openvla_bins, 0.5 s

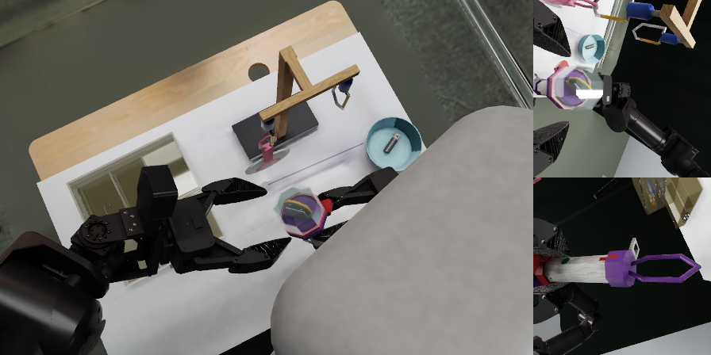R 76 78 768, -92 33 -20, 39 76 -52, 30. L 17 54 685, 88 -15 45, 40 76 -52, 80. Camera 1023, 0 -18 -98

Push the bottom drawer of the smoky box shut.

123 131 134 99 130 133 0 98 148 150 124 110 92 222
